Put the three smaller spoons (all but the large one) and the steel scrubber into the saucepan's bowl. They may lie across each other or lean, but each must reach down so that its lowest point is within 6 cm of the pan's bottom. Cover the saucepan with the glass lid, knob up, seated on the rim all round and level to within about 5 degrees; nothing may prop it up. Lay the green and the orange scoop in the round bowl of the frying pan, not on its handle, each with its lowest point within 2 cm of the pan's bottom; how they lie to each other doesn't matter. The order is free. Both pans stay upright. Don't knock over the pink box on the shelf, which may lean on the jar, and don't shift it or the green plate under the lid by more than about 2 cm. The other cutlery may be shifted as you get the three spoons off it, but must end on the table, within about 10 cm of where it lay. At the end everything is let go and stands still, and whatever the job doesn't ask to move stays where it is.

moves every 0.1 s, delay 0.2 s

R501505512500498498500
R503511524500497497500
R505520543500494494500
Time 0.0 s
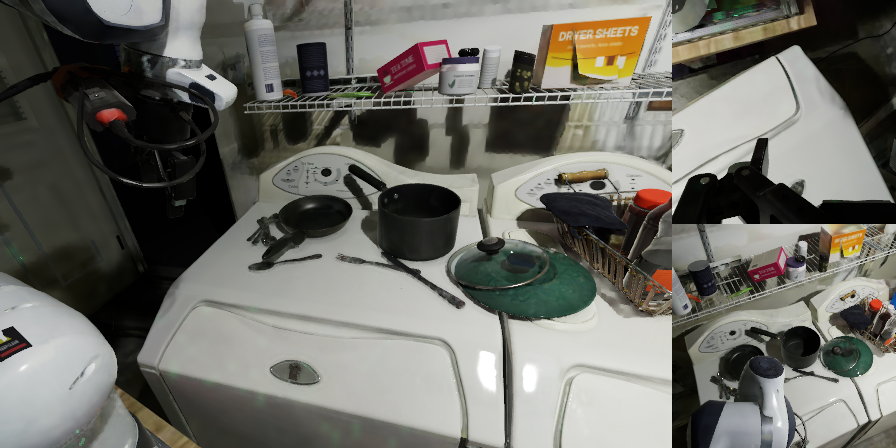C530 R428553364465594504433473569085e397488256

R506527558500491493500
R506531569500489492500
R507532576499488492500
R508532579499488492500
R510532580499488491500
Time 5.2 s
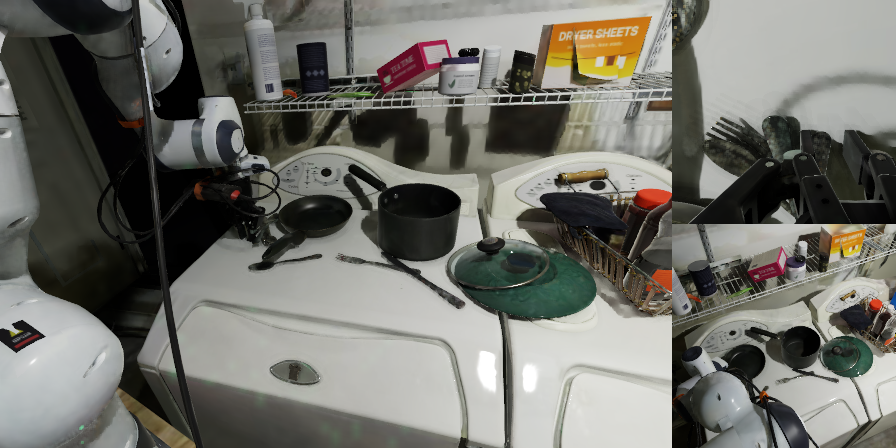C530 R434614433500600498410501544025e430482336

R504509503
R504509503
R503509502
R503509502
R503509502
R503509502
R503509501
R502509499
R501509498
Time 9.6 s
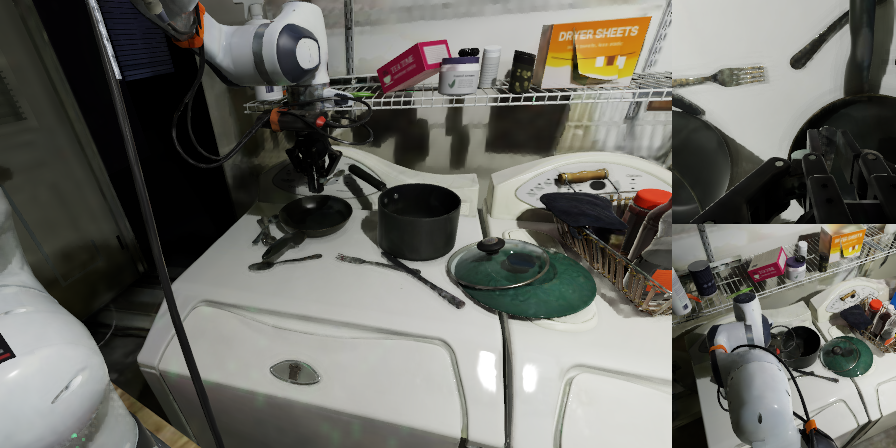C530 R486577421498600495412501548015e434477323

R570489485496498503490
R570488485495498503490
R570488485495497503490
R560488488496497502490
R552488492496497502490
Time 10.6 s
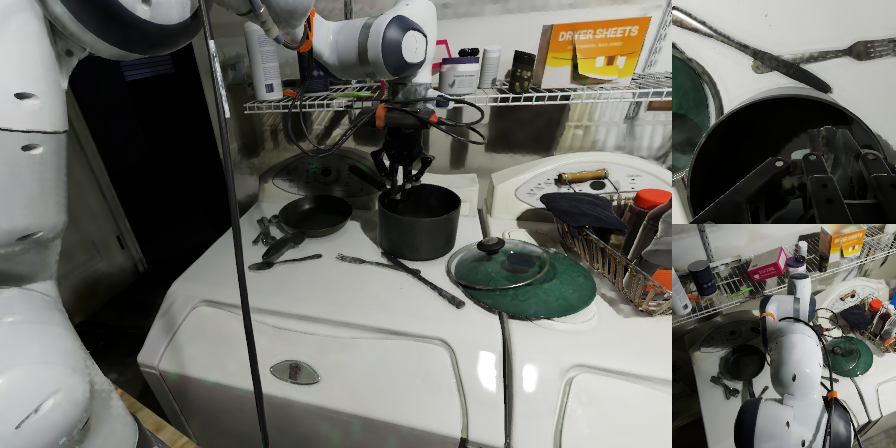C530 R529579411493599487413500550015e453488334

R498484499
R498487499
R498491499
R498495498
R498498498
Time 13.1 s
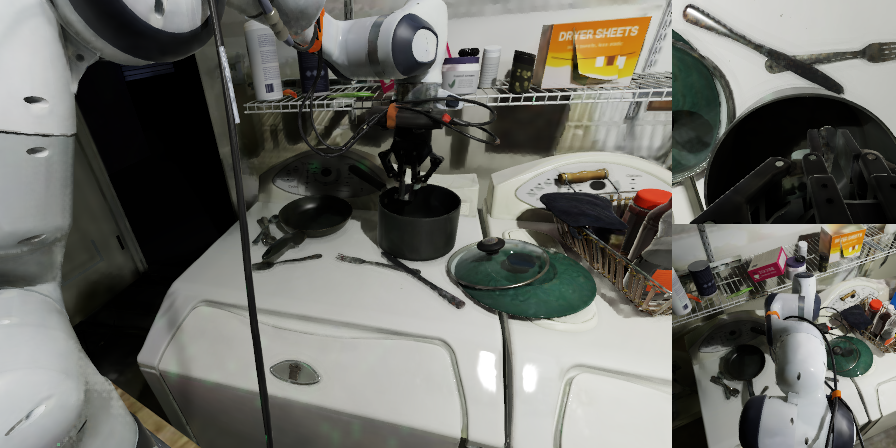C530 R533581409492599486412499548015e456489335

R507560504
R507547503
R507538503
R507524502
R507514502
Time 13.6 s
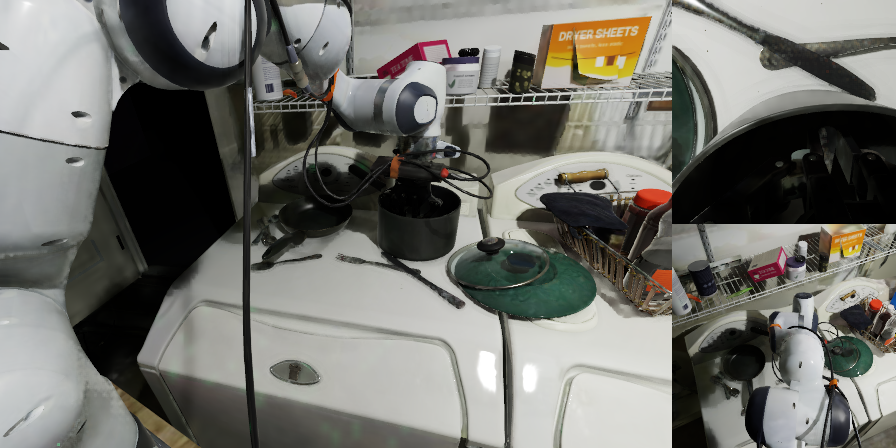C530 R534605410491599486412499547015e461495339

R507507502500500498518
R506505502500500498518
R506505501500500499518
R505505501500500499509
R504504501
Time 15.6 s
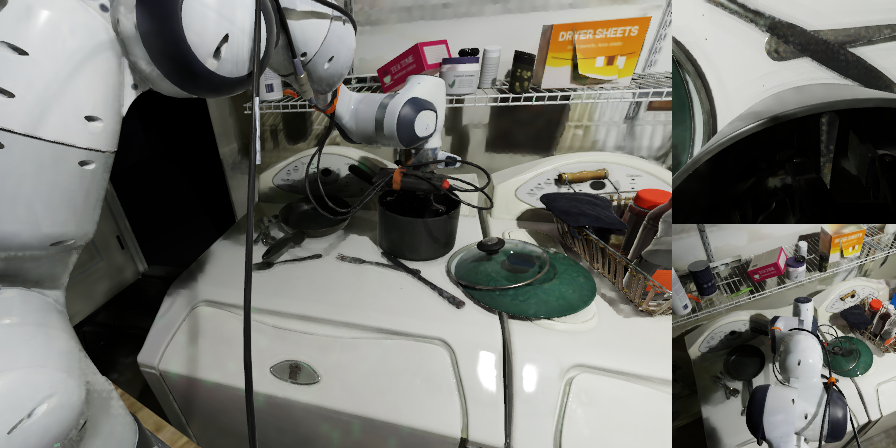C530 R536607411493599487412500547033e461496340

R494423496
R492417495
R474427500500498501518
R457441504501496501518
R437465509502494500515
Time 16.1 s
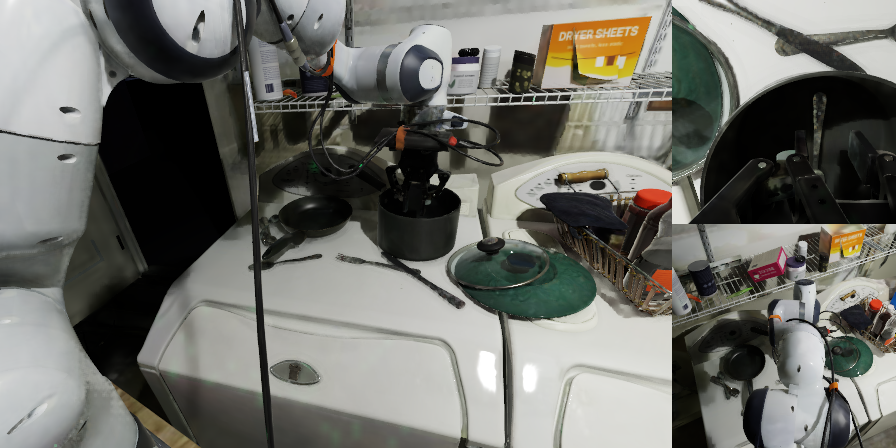C530 R537586412494599487412501547034e458493338

R424484511503493500506
R416497509504493500500
R415503508505494499500
R415504506505494498500
R415503505506495498500
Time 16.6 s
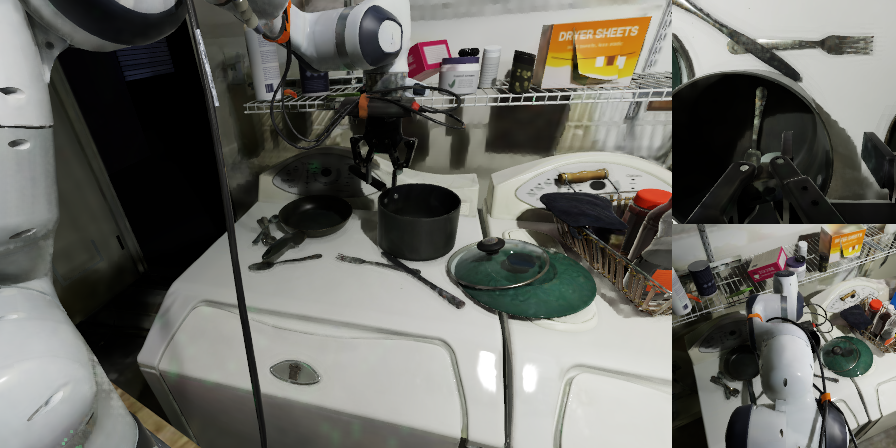C530 R517574419495599489407500537051e448485333

R416501505506495498500
R417501505506495498500
R419504504505495498500
R420508505505496498500
R423518504505498498500
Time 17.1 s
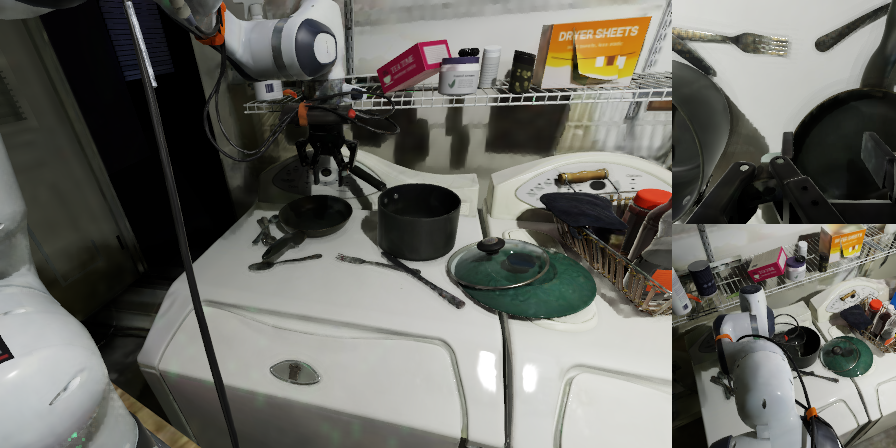C530 R488576426498600495403499525051e436479327

R426526504504499498500
R431535503503501498500
R436542503
R441545503501503499500
R444547505500503499500
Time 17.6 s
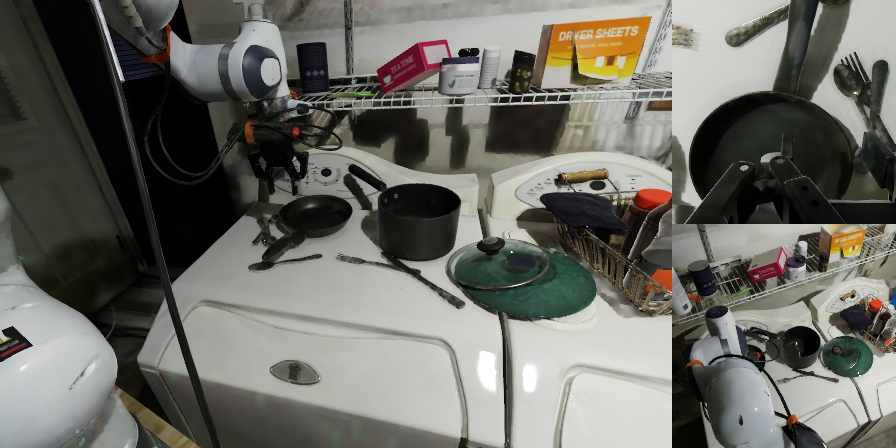C530 R458585432499600500402499519051e429477325

R454542505500503499500
R461537505500503498500
R477524502500503498500
R488512499501503498500
R496504497501502498500
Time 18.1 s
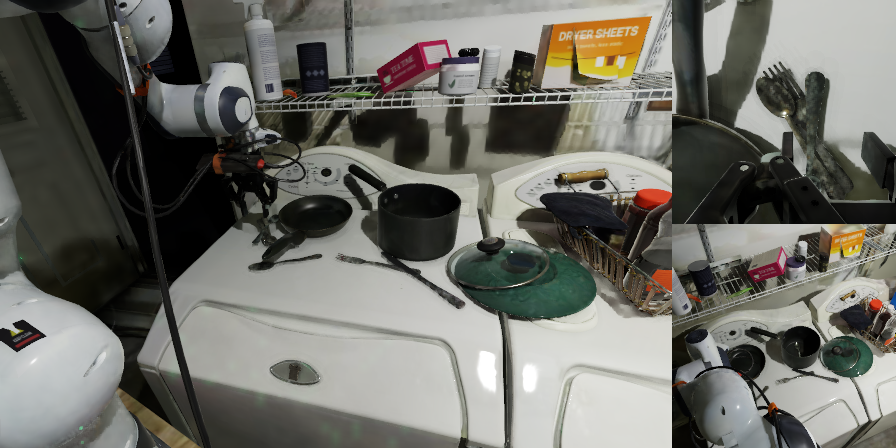C530 R441599435498600499402498519051e428478329

R499500496501502498500
R499500495501502498500
R499500495500502498500
R499500495
R499499495
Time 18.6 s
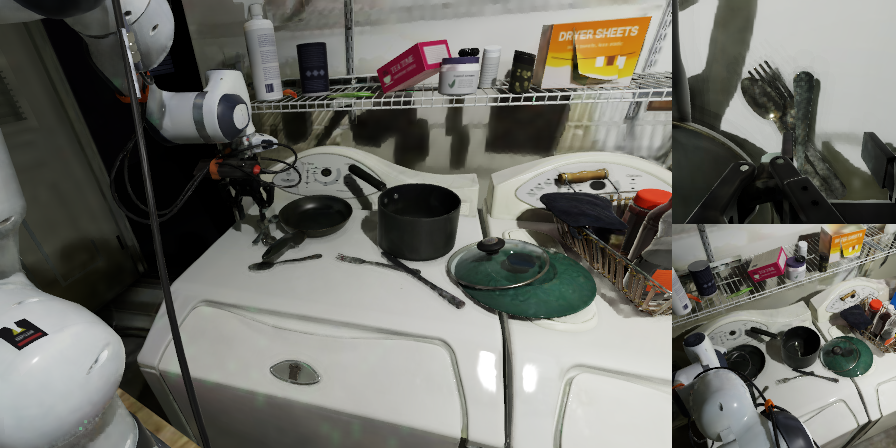C530 R439601435498600500402498520051e429479331

R500498496
R501498497
R502498498
R501499499
hold
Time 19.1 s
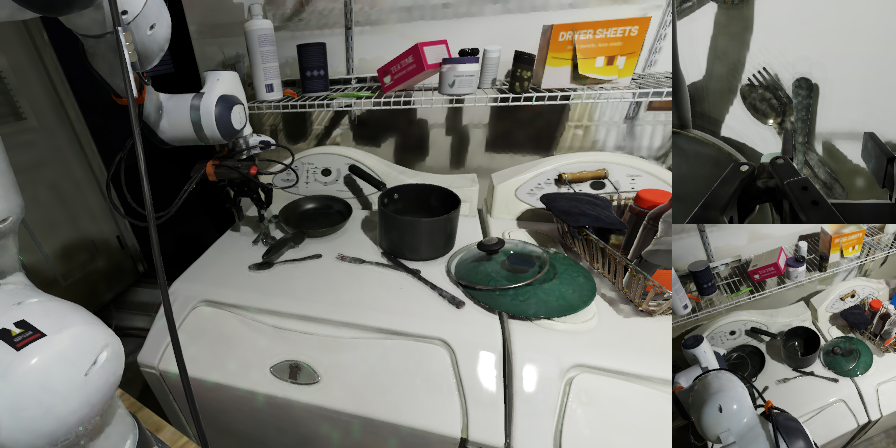C530 R439601434500600500402500521051e428479331

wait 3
R498506493
R497511486500498500500
R497518485
R497521486
R499521491
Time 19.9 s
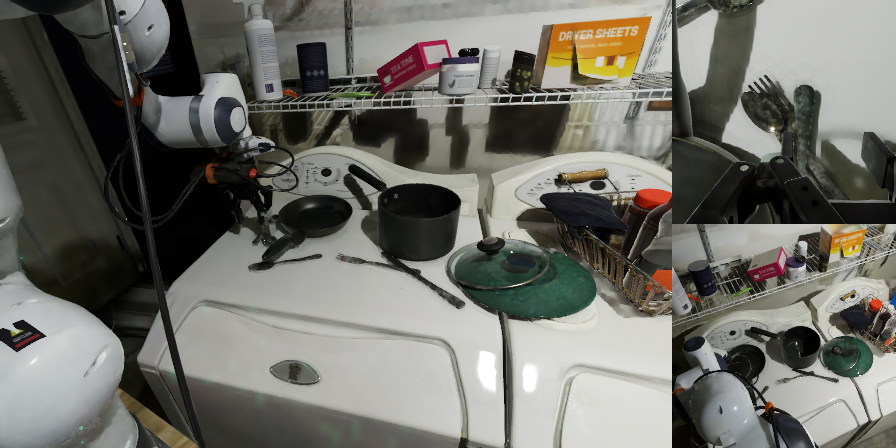C530 R439604432500600499402500521051e428479330

R500520496
R500518500
R501517502
R501516503
R501516504
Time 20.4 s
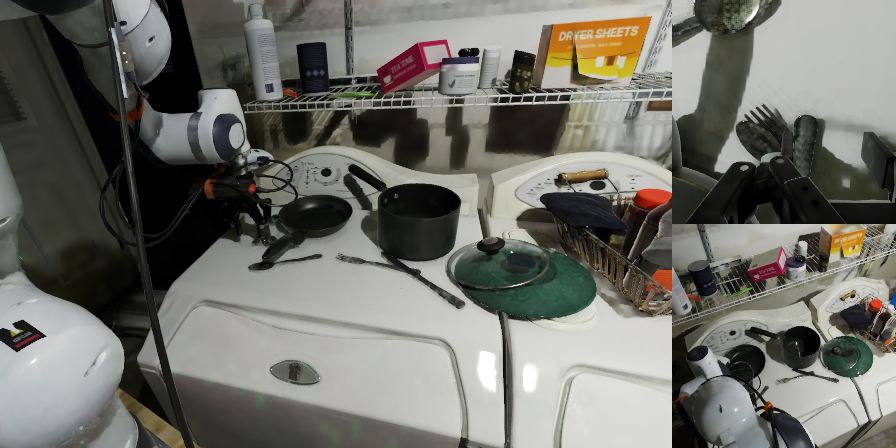C530 R438609429500600500402500519051e428479330

R502512504
R502509504
R502506504
R502505504
R502504504500500500460
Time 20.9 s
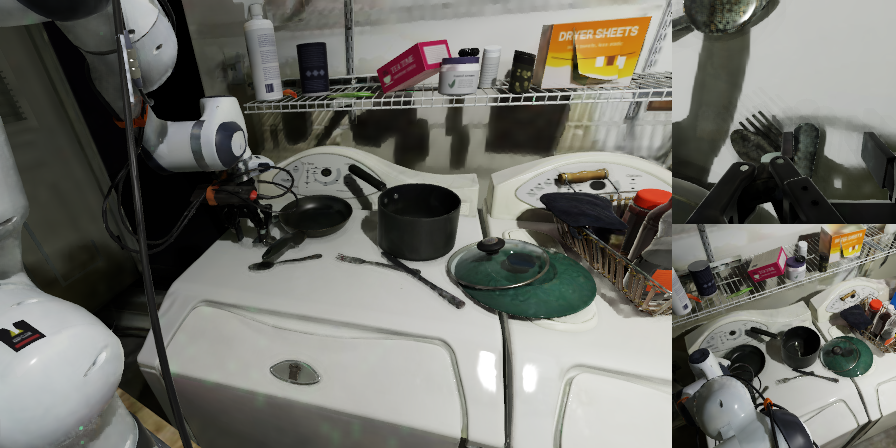C530 R438613429500600500402500519051e429480332

R502504503500500500460
R502503503500500500460
R502502503500500500463
R501502503500500500472
R500501502500500500481
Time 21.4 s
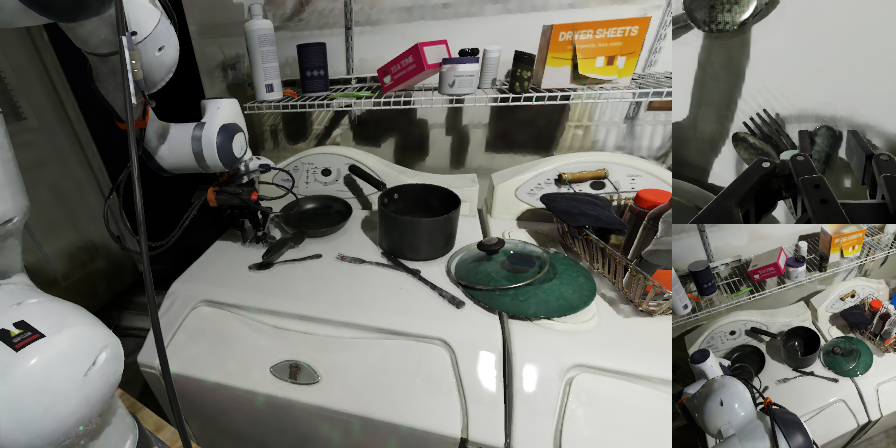C530 R438614429500600500402500519020e429480333

R499500501500500500482
R499500500500500500482
R499500500500500500482
hold
hold
hold
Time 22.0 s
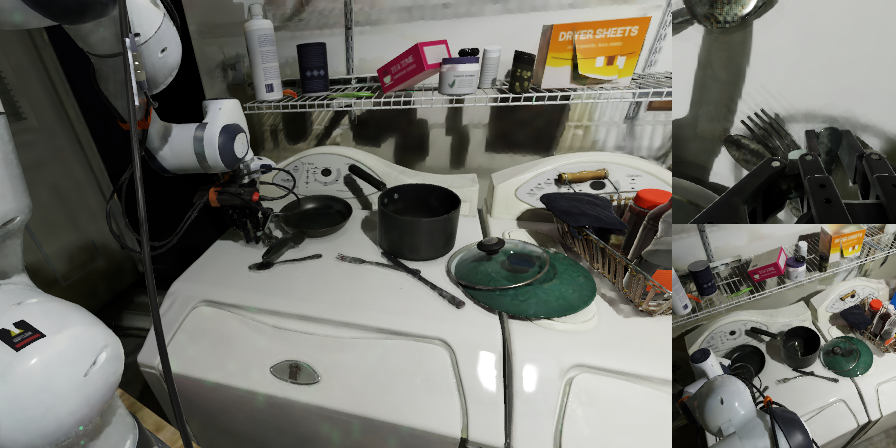C530 R439614430500600500402500519019e430480333

hold
R499489500
R499479500
R502466499
R505456496
R511440493
R516430490
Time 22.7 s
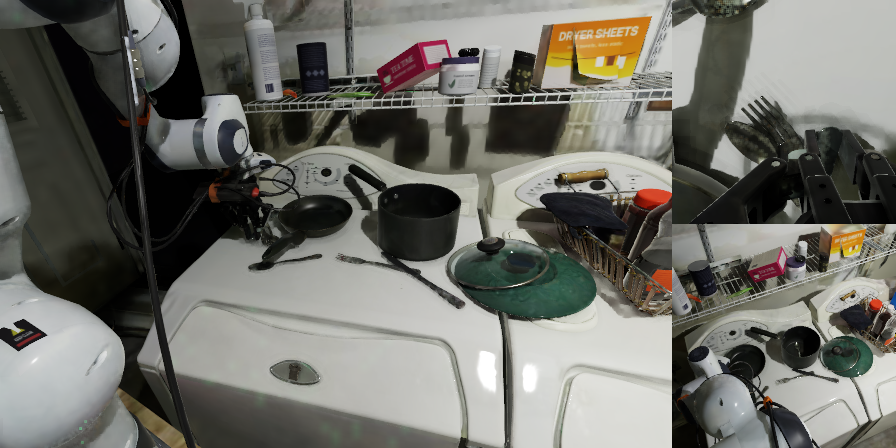C530 R439610431501600501402500519019e429480332

R520423489
R521420488499498502490
R518430488499497502490
R514440488499497503490
R507462489499497503490
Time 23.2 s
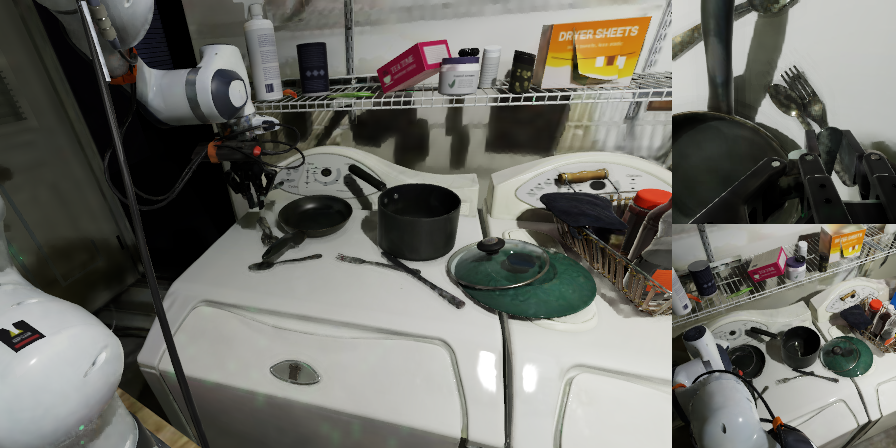C530 R446587432502600501402502521019e426476323

R502479490498497503490
R499491491498497503490
R497495492498497503490
R497495493499497503490
R497495493499497503490
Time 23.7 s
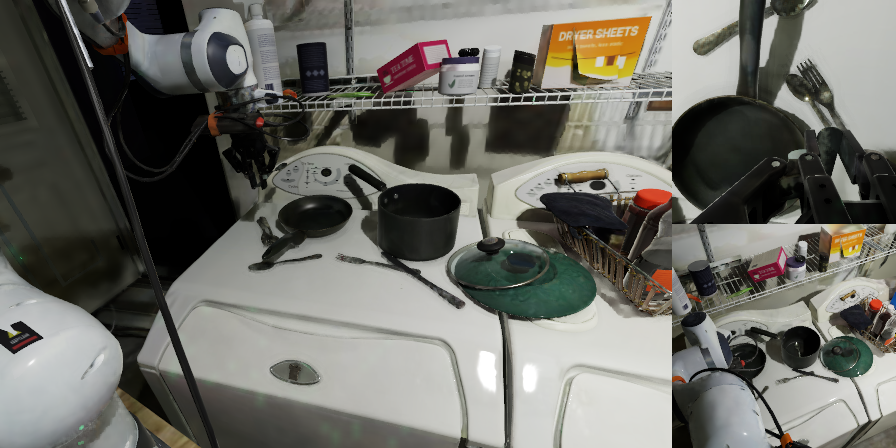C530 R449576431503600501402502521019e424474318

R498495494499498503490
R499495495
R499495497
R498497498
R498499499
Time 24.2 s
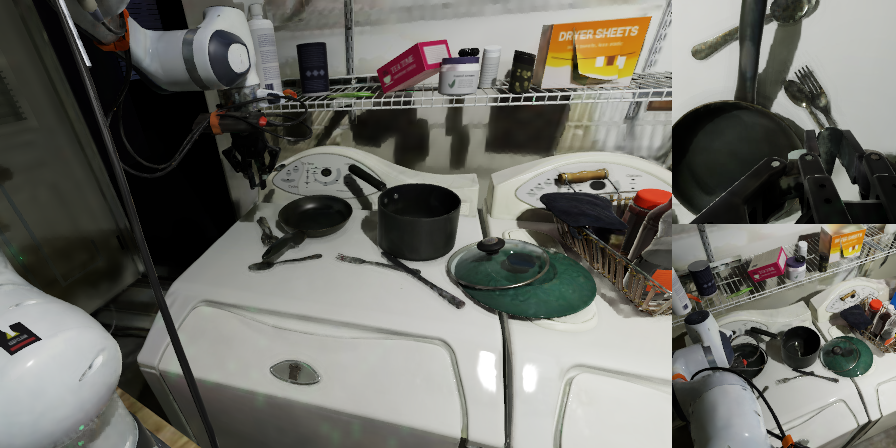C530 R449575429499600500402500519019e424474317

hold
hold
hold
hold
hold
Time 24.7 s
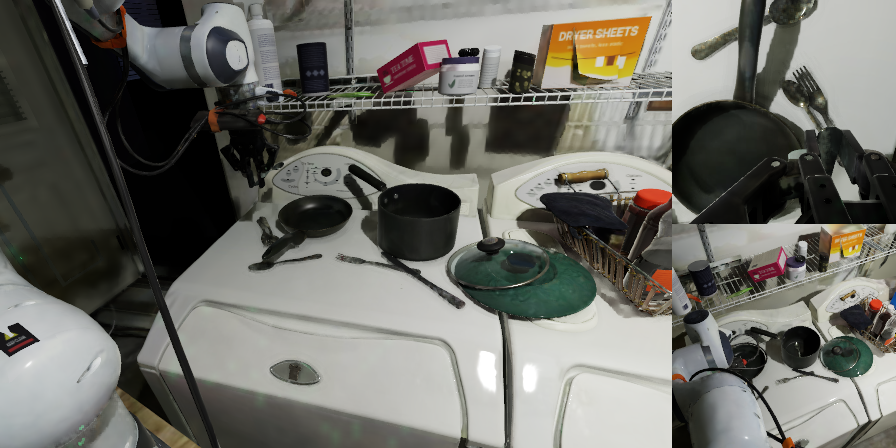C530 R449575428499600500402499519019e424474317

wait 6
R513498498499500500490
R525497495497501500490
R545494490494501501490
R562491487492500501490
R574489486491499502490
R580490487490499501490
R581491488489499501490
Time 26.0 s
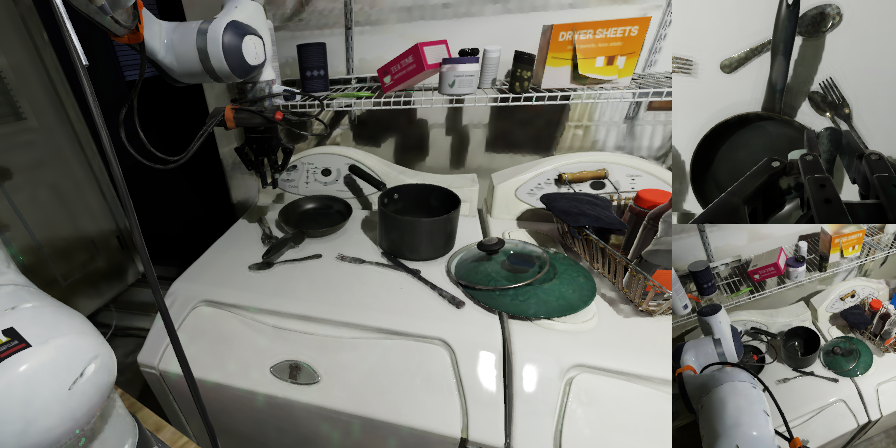C530 R462573423498600494402499521019e427475318

R581492489488499501490
R581492490488499502490
R582492490487499502490
R583492490487499502490
R584492490487499501490
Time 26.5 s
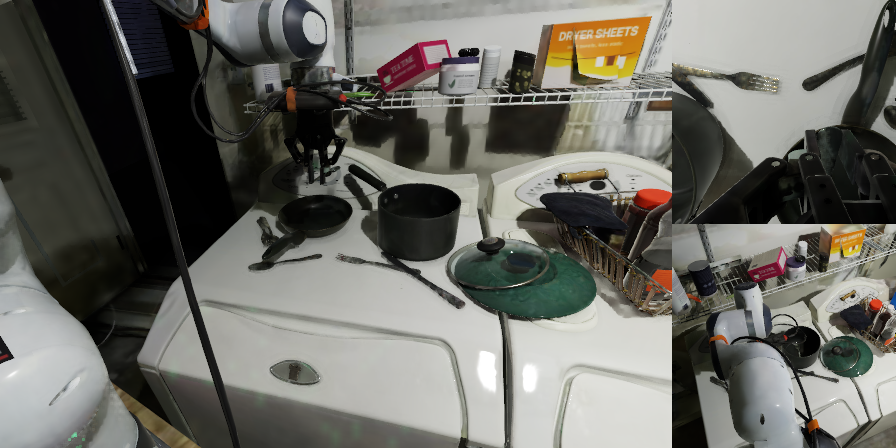C530 R488569416495598484403498523019e435478324

R584492490488499501490
R584492490488499501490
R584495490488499501490
R585498490487500501490
R570520495489500500490
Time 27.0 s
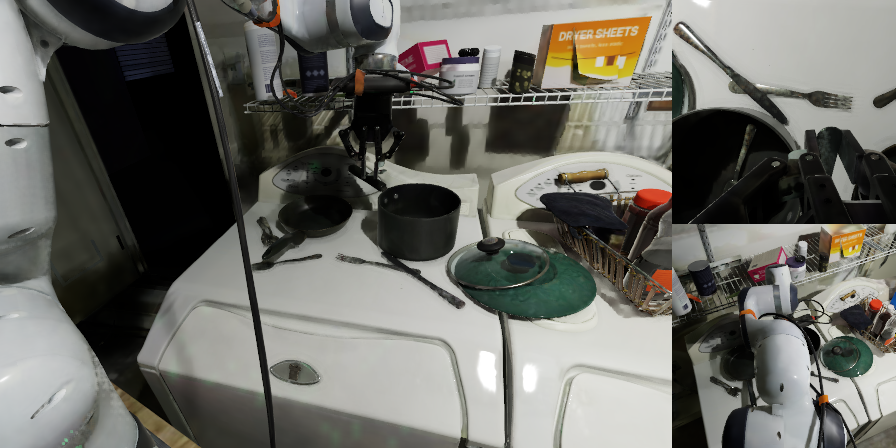C530 R516566409491595471403498523018e449486335

R555540499491499500490
R534558503493499499490
R520566504495498498490
R514560505497498497490
R510553503498498496490
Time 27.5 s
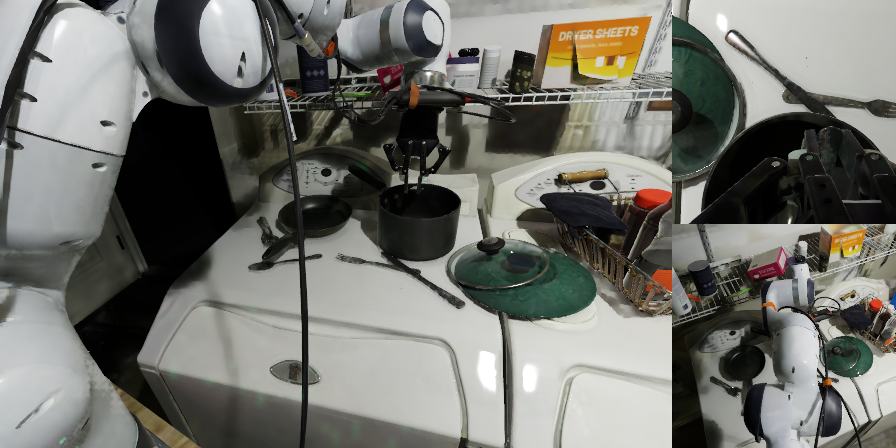C530 R535576405487592463403496525018e462500345

R508543500498499496490
R507536499498499496490
R507523499498500495490
R508513499498500495490
R508506499498500495514
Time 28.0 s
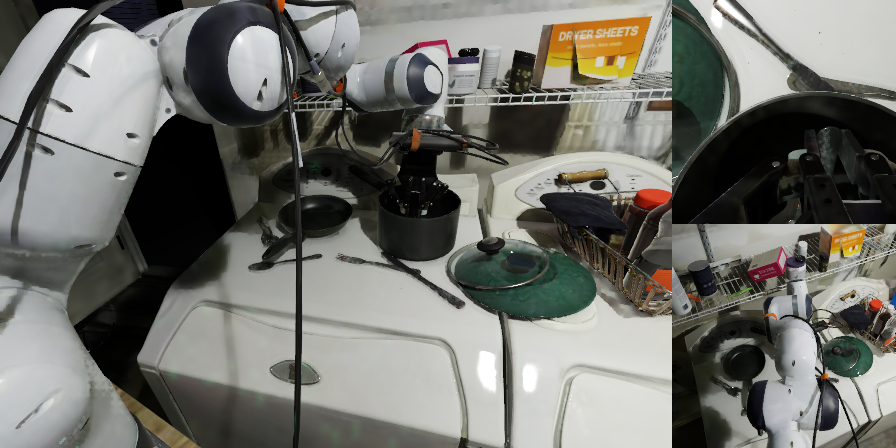C530 R535596407486591462403495523018e465506348

R508502499498500495514
R508502499498500495514
R508502499498500495507
R506502499498501496500
R503502500498501497500
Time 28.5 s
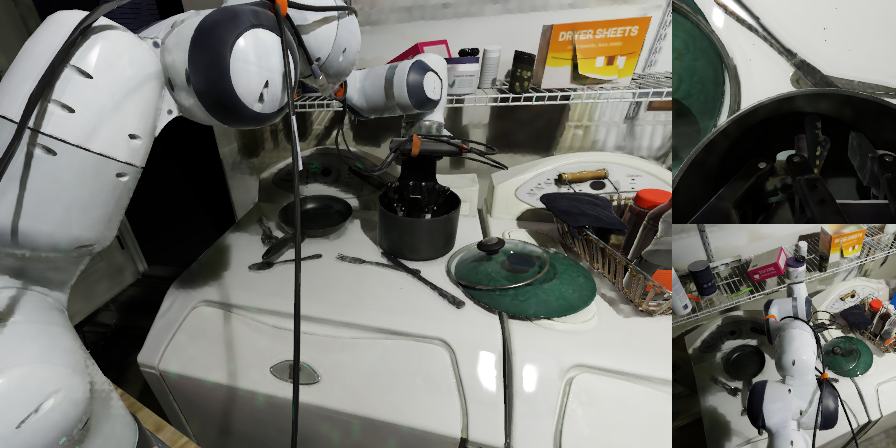C530 R537596406488592462403497523033e465506348

R501502500
R500502501
hold
hold
hold
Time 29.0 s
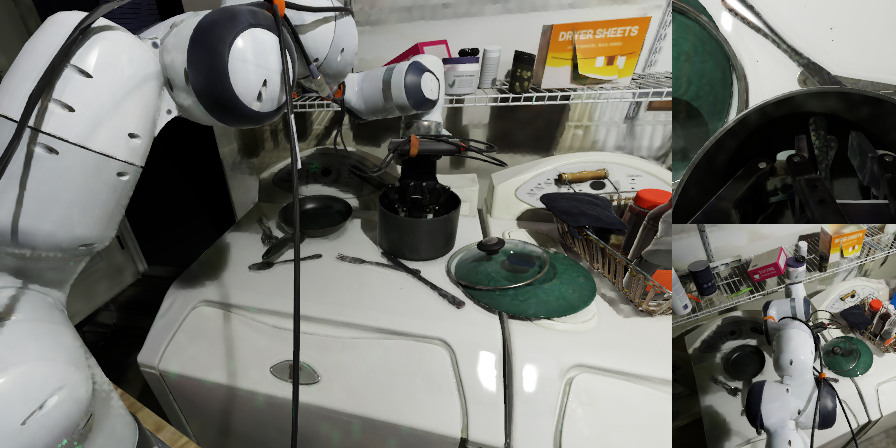C530 R537597406491591460403500523033e464506349

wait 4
R500486500
R500472500
R498449501501499500500
R494430499501498501500
R473432505508492499484
R453443512514485498484
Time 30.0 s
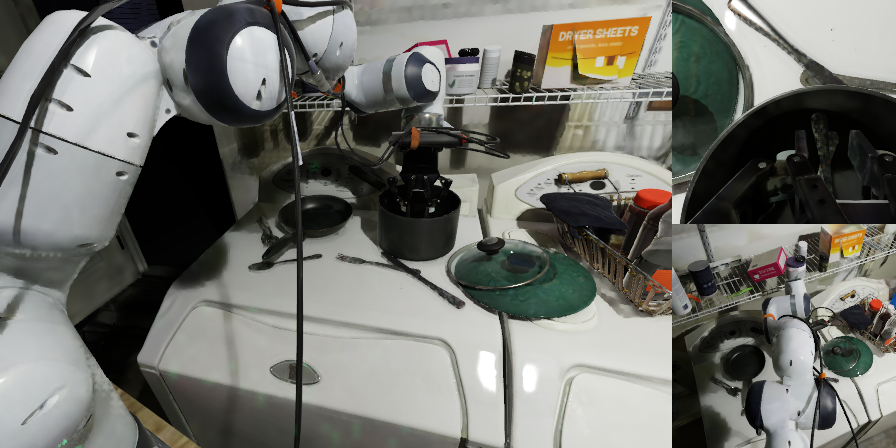C530 R538591407492592461403501524033e463504348

R430466517520480497487
R414485517523476496500
R405497512525475496500
R400505505525474496500
R399511499524474496500
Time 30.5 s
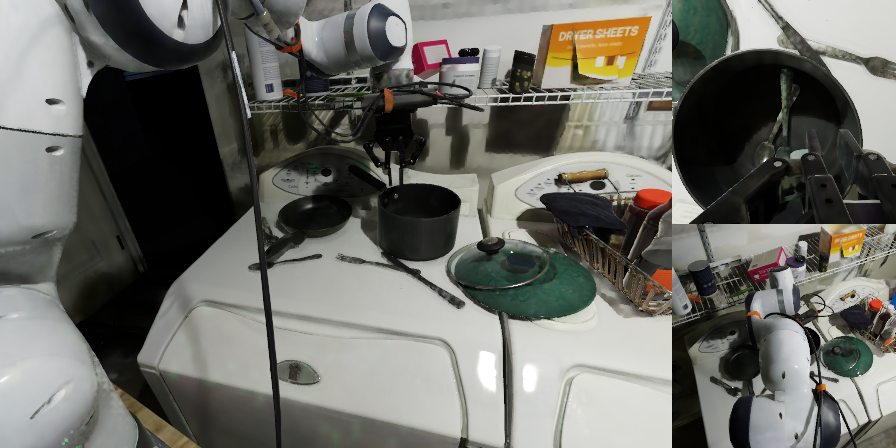C530 R522572421506599485400507504016e449488335

R401513497524474496500
R406511500524475495500
R410507504524476494500
R415512505521479494500
R419518507518482495500
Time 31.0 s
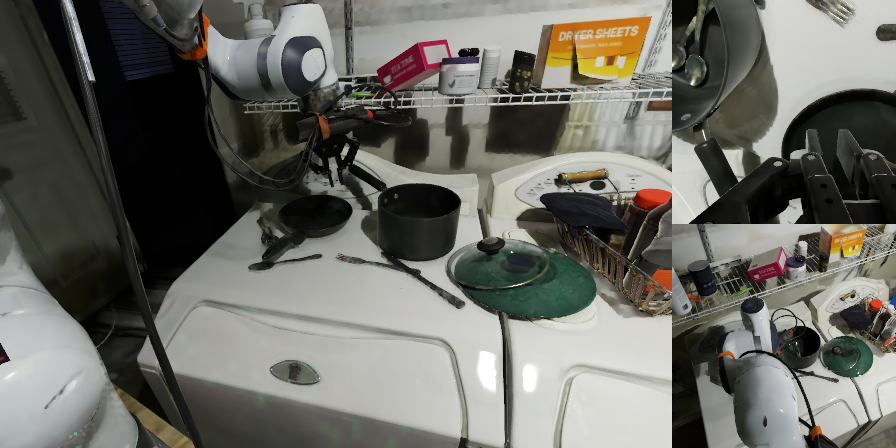C530 R489576429512597520404516478016e431475318

R425530507512487496500
R431539509507491497500
R437546511504495499500
R441549514
R450546515
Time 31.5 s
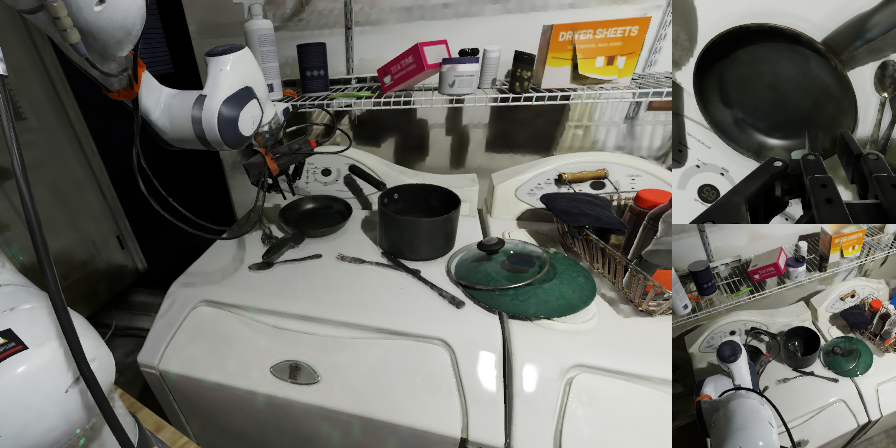C530 R463585434512592537409525467016e424473313

R458541514
R474526511
R487514507
R495503506
R498498505
